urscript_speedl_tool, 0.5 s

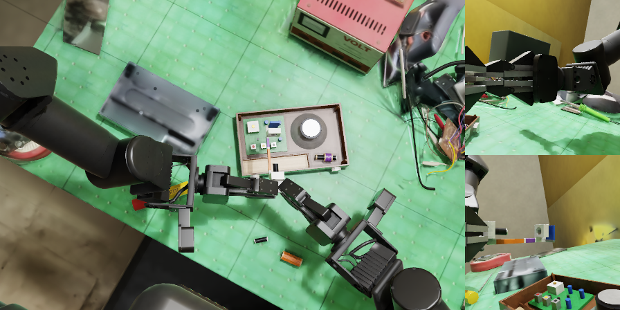R 103 911 85, -73 5 68, -8 98 -15, 5. L 67 908 84, 99 7 -8, -8 98 -16, 15. Camera 1059, 0 99 16, 100 0 0

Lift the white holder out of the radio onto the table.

speedl(in_tool([-0.001, -0.001, 0.001, 0.00, 0.00, 0.00]), a=5) # right
rq_move(255) # right
speedl(in_tool([-0.016, 0.002, -0.060, 0.00, 0.00, 0.00]), a=5) # left
rq_move(209) # left
